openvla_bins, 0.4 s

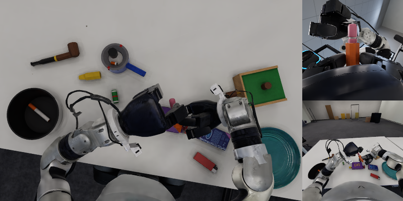R 64 49 609, -83 13 -55, -56 -11 82, 21, tips -19 67 118, -20 103 119, -53 46 56. L 37 16 567, 46 -25 85, 87 -4 -49, 35, tips 9 62 124, 14 112 123, 51 52 62. Camera 751, 0 -10 -99

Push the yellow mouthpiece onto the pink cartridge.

128 128 128 128 128 128 0 128 128 128 128 128 128 128 128 128 116 122 123 117 128 108 113 128 128 128 128 128 128 128 128 128
